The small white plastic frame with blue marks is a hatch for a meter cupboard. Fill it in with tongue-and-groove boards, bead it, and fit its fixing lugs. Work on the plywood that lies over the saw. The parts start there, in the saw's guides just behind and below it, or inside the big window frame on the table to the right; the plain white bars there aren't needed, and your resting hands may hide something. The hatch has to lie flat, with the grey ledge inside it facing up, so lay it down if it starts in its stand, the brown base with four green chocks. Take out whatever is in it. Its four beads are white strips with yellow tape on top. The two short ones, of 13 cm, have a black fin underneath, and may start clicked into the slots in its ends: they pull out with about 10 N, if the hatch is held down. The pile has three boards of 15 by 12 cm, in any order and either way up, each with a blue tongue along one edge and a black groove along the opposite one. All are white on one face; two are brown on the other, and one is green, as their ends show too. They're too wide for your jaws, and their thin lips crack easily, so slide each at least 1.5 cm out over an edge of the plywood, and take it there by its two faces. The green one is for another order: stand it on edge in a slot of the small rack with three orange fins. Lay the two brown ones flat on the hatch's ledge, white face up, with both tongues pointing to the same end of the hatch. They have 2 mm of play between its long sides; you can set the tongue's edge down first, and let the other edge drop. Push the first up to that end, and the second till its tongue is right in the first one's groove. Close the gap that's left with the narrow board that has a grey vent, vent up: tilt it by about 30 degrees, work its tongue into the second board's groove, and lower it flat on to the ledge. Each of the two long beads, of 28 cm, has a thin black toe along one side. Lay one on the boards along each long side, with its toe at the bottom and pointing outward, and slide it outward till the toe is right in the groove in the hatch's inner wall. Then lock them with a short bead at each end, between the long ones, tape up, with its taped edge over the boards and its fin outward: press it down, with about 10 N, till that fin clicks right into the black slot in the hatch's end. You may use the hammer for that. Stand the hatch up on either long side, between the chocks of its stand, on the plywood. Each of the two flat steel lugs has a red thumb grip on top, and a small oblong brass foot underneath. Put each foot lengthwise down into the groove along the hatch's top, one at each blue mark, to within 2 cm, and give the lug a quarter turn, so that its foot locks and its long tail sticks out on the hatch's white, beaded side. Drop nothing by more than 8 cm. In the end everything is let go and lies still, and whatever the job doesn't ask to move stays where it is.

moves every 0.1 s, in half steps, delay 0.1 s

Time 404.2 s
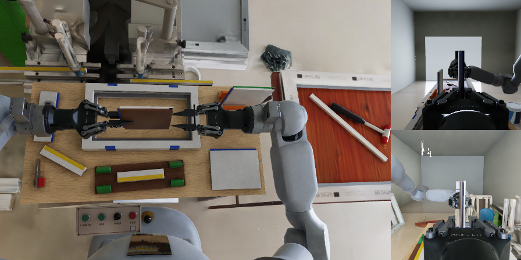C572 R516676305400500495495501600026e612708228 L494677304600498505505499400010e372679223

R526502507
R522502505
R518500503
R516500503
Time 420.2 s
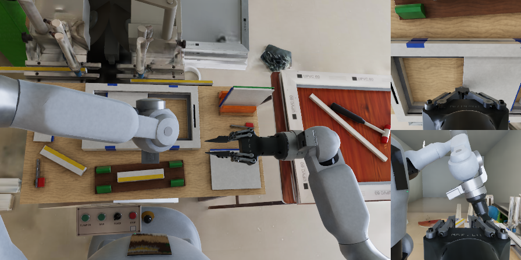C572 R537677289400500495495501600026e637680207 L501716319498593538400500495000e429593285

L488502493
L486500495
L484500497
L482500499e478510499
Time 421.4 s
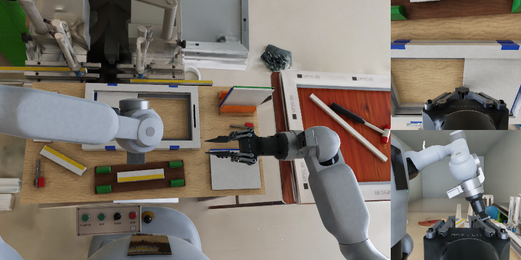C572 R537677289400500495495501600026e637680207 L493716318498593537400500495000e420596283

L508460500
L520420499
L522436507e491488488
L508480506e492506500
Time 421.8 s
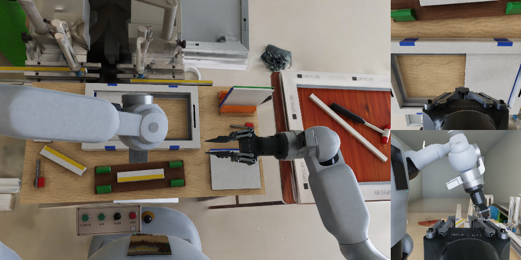C572 R537677289400500495495501600026e637680207 L494708317498593536400499495000e420593281

L500504498
hold
hold
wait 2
R520514495503500486474
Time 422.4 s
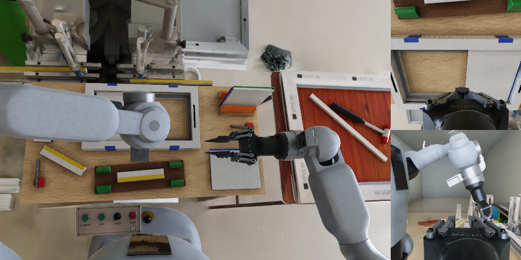C572 R537677289400500495495501600026e637678206 L496706318498593537400500495000e419593281

R537530488507502472474
R546534490508500466484
R544534490506498466500e532406494
R542532498506498466500e530402503
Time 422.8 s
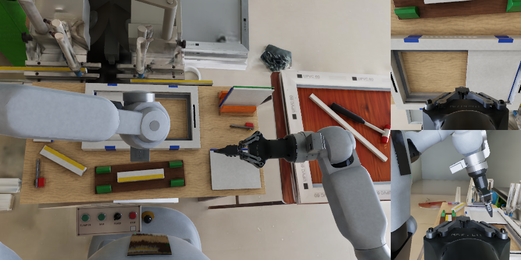C572 R543682287401516496496498600000e641671204 L496706318498593537400500495000e419593281

R540536500504496464500
R538538504504494464500
R539536510504494466500
R539536516504492466500e512384543
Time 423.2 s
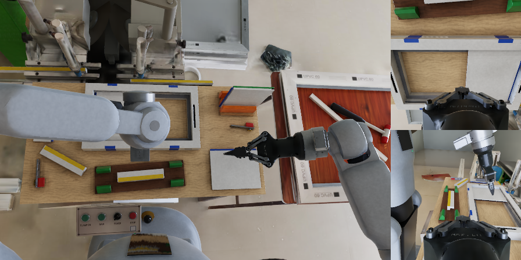C572 R551689287409541494492495600000e645654206 L496706318498593537400500495000e419593281

R537538520504490466500e507358556
R531544523502488464500
R537546524502490464500
R531542527500488468500
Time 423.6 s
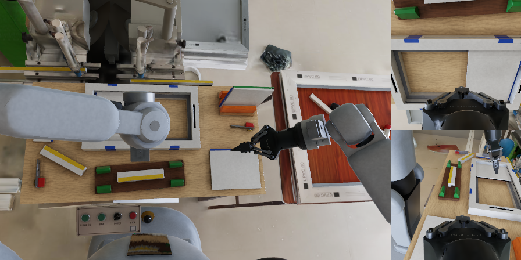C572 R559698292424564490483495598000e646627218 L496706318498593537400500495000e419593281

R525536525501490474500
R521530523501492478500
R513516511500496490500
R509512512502496492500
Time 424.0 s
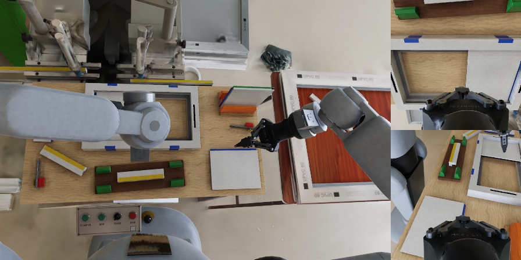C572 R563705296437576486476498597000e641613230 L496706318498593537400500495000e419593281

R511516514502496490500
R509514514502496490500
R509512512500498492500
R506508510500498494500
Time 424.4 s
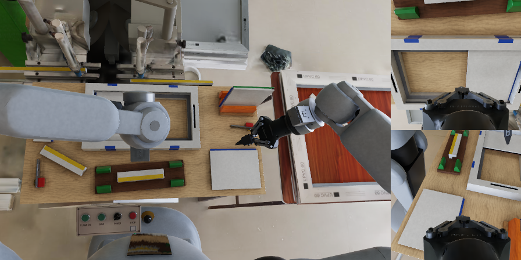C572 R565707298442580485473499596000e639610234 L496706318498593537400500495000e419593281

R506508510502498494500
R506508510502498494500
R504506508500498494500
R504506510500498494500
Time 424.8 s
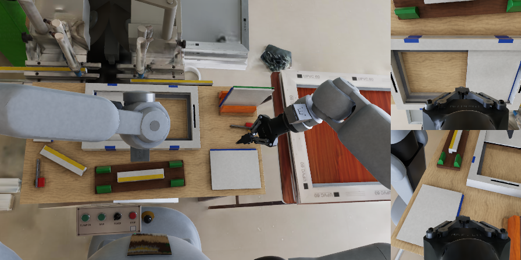C572 R566709299446582484471500596000e638608237 L496706318498593537400500495000e419593281

R504504508
R504502504
hold
hold
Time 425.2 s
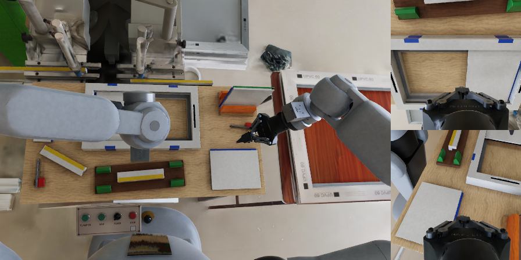C572 R566710300448583483470501596000e636607239 L496706318498593537400500495000e419593281

hold
R500530502
R498560500
R498550494
R499520484
R501504476e517520473
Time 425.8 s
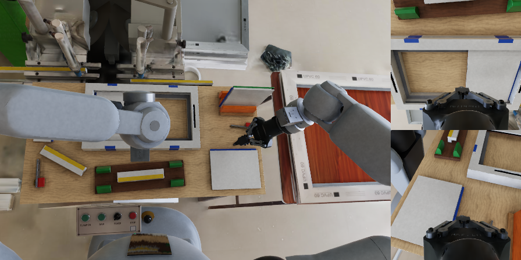C572 R566718300447583483471500596000e636609242 L496706318498593537400500495000e419593281

R500500468e522526463
R496498468
R496498468
R498500464
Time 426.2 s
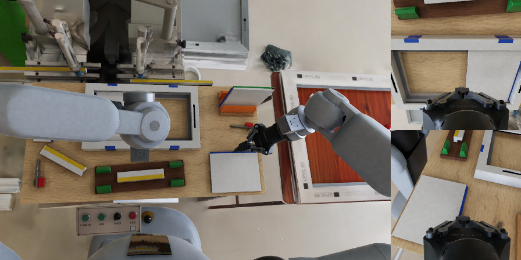C572 R567718295448584484471500596000e639612236 L496706318498593537400500495000e419593281

R498500466
R498500466
R500500466
R498500466e516540457
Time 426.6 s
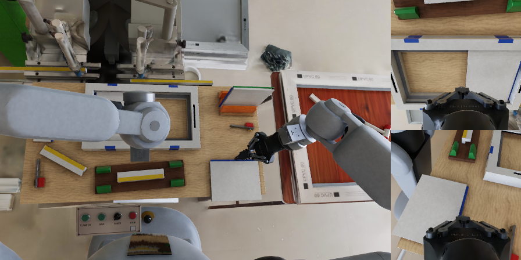C572 R567718288448584484471500596000e642616229 L496706318498593537400500495000e419593281

R498460490e511522469
R493418516
R497438526
R503480512
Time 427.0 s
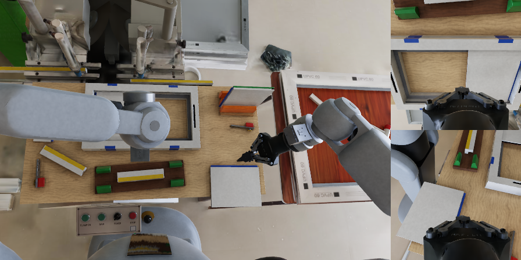C572 R566709287447583483470501596000e644619223 L496706318498593537400500495000e419593281

R500500500
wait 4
R496498508516500507526
R493494518531502515526
R487492515535506518521
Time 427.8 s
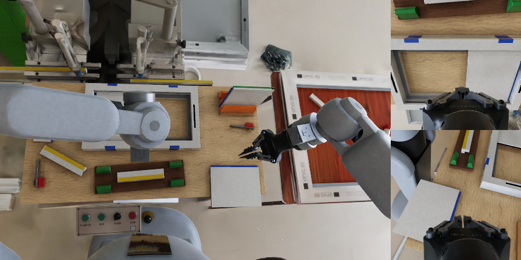C572 R567708289446584490471492595013e644627218 L496706318498593537400500495000e419593281

R489490515535508518506
R483484515537510524500e454696408
R500488510537512518500e447616400
R512498497535514512500
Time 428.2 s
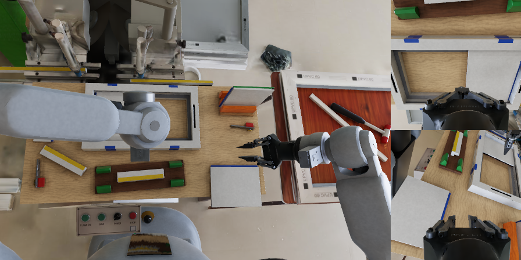C572 R567707292436576514479465591026e640668198 L496706318498593537400500495000e419593281

R512498491535516512500
R511496485535518510500e424546377
R511496481534518508500e424512373
R515500469532516504500
